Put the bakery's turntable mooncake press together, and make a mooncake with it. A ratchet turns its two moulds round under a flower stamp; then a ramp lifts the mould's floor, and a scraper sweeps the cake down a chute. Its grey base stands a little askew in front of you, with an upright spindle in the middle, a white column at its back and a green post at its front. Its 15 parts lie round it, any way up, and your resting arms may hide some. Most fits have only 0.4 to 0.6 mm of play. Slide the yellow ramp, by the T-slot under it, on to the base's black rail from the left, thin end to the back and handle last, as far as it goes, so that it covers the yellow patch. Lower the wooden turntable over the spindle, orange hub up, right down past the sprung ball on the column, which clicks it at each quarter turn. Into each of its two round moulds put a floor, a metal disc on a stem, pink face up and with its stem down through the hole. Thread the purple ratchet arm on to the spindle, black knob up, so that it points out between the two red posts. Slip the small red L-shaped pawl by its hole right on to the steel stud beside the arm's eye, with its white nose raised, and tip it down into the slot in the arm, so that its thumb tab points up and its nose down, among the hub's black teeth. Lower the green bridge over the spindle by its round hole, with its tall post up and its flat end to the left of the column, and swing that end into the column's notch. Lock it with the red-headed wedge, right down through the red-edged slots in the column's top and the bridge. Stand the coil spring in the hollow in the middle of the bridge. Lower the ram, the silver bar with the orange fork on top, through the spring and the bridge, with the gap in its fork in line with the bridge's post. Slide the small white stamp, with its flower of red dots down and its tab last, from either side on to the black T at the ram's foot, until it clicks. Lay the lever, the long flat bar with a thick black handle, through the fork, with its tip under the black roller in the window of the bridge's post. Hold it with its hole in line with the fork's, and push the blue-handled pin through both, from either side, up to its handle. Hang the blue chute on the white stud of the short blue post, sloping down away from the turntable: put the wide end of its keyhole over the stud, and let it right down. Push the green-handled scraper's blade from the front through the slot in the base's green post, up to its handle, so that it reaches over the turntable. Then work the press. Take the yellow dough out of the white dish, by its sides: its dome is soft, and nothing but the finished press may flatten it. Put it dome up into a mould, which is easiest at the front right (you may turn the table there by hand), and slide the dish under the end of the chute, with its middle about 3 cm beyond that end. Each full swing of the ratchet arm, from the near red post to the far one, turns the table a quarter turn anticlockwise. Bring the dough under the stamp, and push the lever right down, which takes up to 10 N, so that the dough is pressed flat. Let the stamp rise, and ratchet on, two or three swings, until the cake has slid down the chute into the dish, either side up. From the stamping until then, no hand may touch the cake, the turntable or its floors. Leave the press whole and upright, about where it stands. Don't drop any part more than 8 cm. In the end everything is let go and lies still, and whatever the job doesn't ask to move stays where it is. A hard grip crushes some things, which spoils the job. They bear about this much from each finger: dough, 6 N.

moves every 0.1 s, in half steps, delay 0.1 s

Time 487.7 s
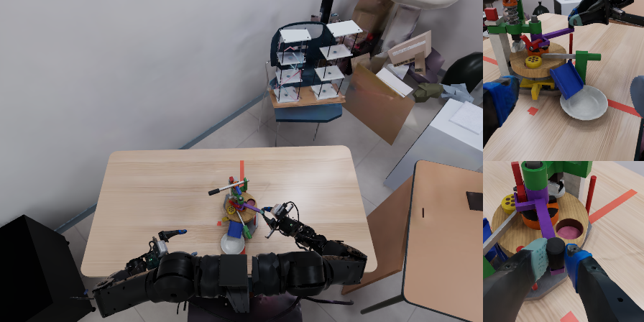C559 R512770361431537562566498575014e574718294 L451762327589507544545499411083e405708276

R509504519496494504490
R517502549
R518502565
R510502543
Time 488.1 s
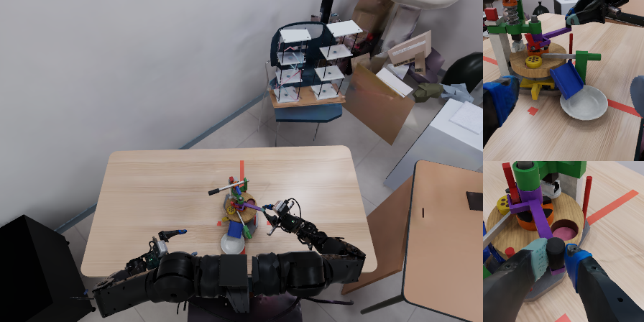C559 R513770366428537559563501577014e573719296 L451762327589507544545499411083e405708276

R499500548
R495500560
R493500548
R483500547
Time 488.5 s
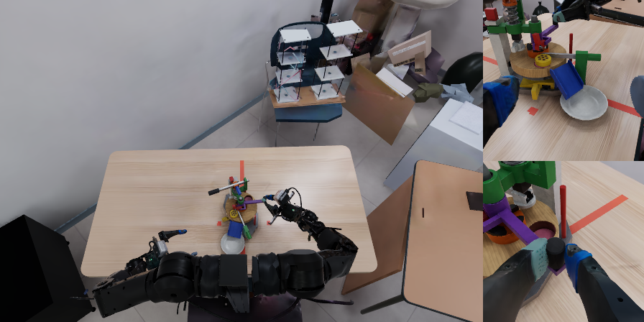C559 R514771376428537559563501577014e569721302 L451762327589507544545499411083e405708276

R475500557498498500490
R479500543
R472498538
R466500536
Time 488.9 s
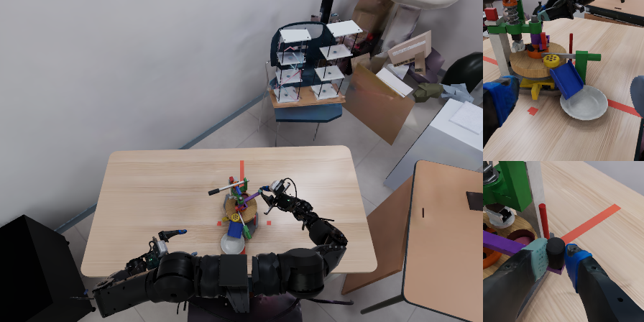C559 R511771385428538558563501577014e563723309 L451762327589507544545499411083e405708276

R466500536
R466500526
R469500520
R473500514
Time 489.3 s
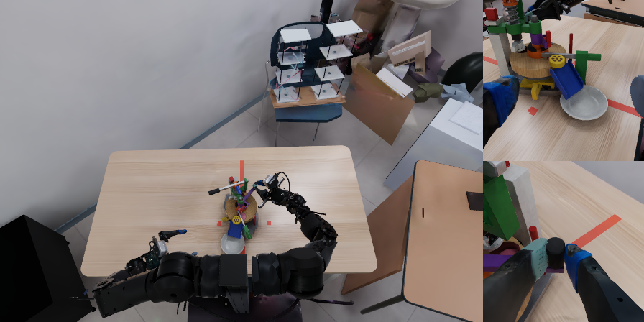C559 R505771391428537559563501577014e556724314 L451762327589507544545499411083e405708276

R477500511
R484500507
R486500507
R486500507
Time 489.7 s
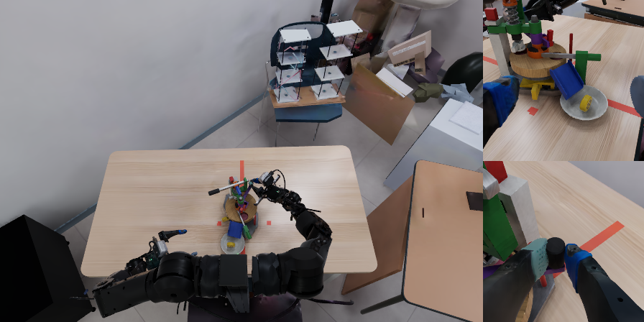C559 R501771394428538558563501577014e553724317 L451762327589507544545499411083e405708276

R486500507
R486500505
R490500503
R496500502
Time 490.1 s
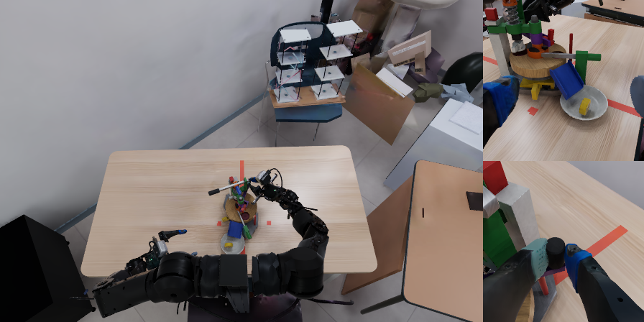C559 R499771395428538558563501578014e551724318 L451762327589507544545499411083e405708276

hold
hold
hold
R498500500500500498514
R498500500500500498512
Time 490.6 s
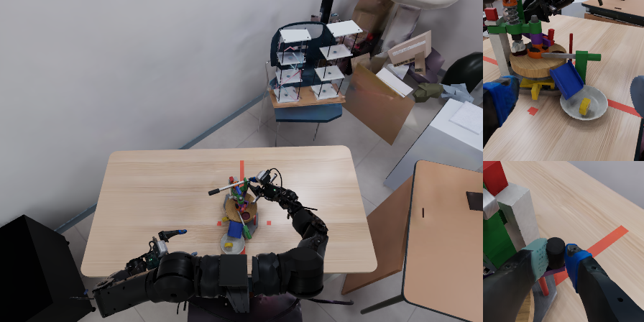C559 R499771395428538558563501578015e550724318 L451762327589507544545499411083e405708276

R498498500500498500508
R496498496
R496498498
R496500496
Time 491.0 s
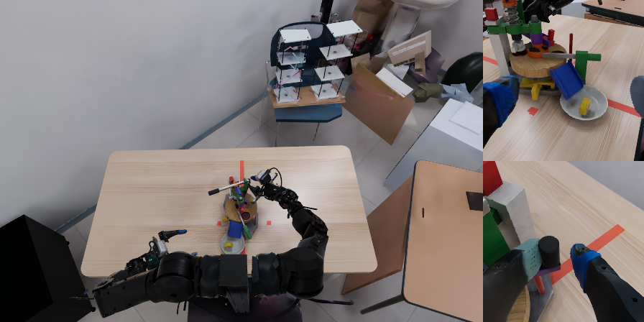C559 R499771396429539558563500577025e550724318 L451762327589507544545499411083e405708276

R496500498
hold
hold
hold
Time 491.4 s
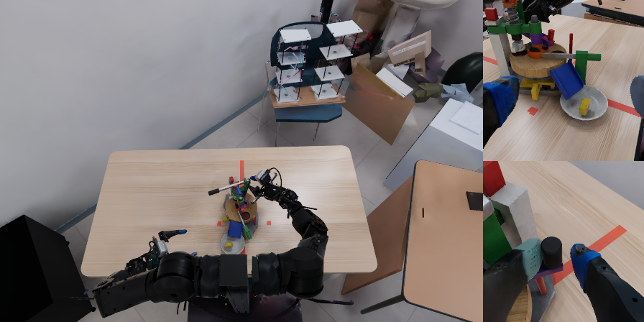C559 R499771395428539558563500578025e551724318 L451762327589507544545499411083e405708276

R517492485 L510516497507504514493
R534484472 L520532493516508527493
R555486457 L523532491516510527488
R565492448 L522528495515508523491
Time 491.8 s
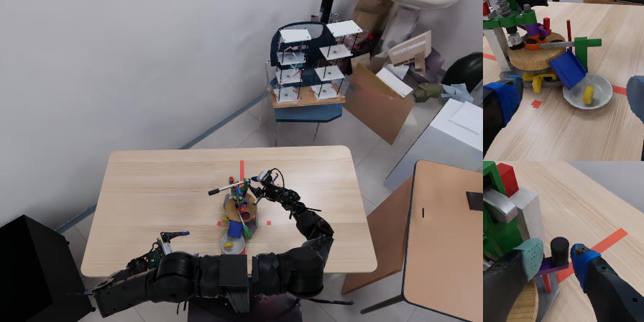C559 R501767392427537557561500579025e556723315 L452766326589516542541510409075e405708276

R561494447 L520524495513508519500
R559498443 L520522495513508519492
R558498439 L520526493515508521492
R553498441 L522524493513508519500
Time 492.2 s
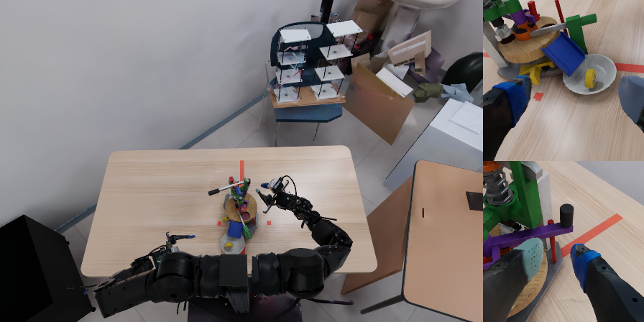C559 R510765382427538557562500579025e567720307 L455772326588527539533526409063e405709275

R536502466 L525528491515508521491
R519504487 L527532492518510527492
R506502498 L531536490518510529488
L531536492520512529491
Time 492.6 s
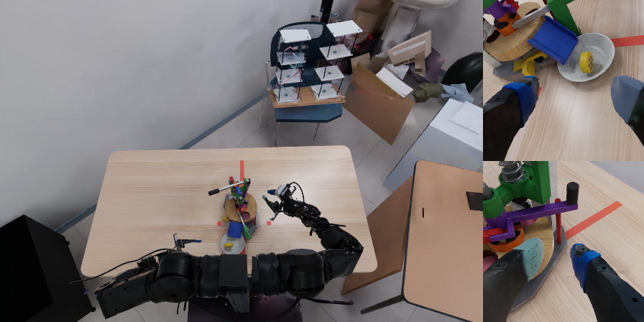C559 R516765376428539557562500579025e572718302 L458778325584539537520542411052e406710275

R504500500 L531536490518512527488
R504500500 L531534492518510527492
L531534492520510529488
L533534492520512529491
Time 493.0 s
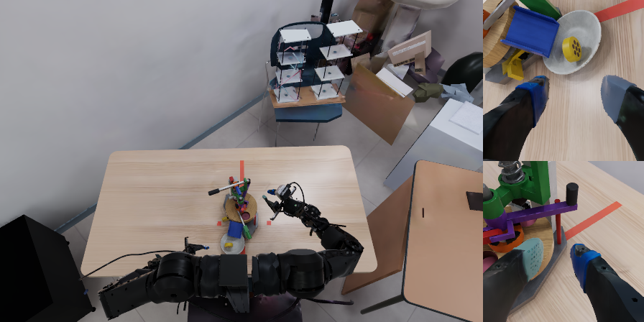C559 R516765376428539557562500578025e572718301 L462786324576553537501556417036e407713274

L530532494518510527483
L528526496517508523487
L522518495511506515493
L520514499508504508500
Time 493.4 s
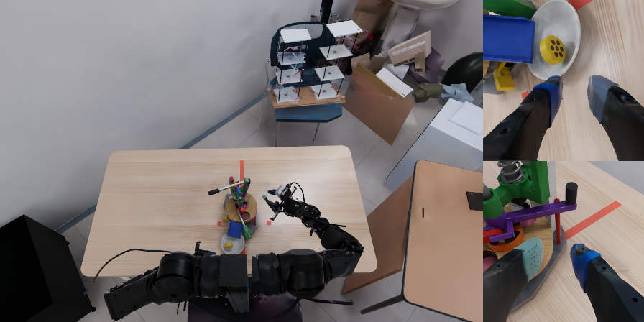C559 R516765376428539557562500578025e572718301 L466792323567563539483564425018e409716273

L518514503506504506500
L516512503504502504500
L512514501502502506500
L510514499502502506500
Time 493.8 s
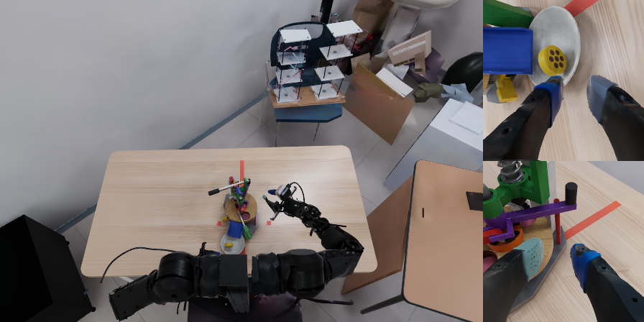C559 R516765376428539558562500578025e572718301 L469794324566564540479567429017e411719273

L512514501
L512514501502502504500
L508510500
L504504498
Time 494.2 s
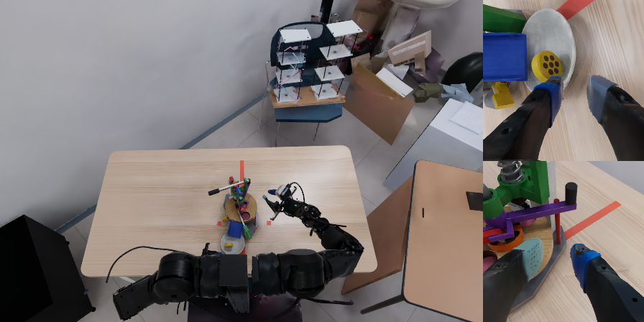C559 R516765376428539558562500578025e572718301 L471796324564565541476567430017e413721274

hold
hold
hold
hold
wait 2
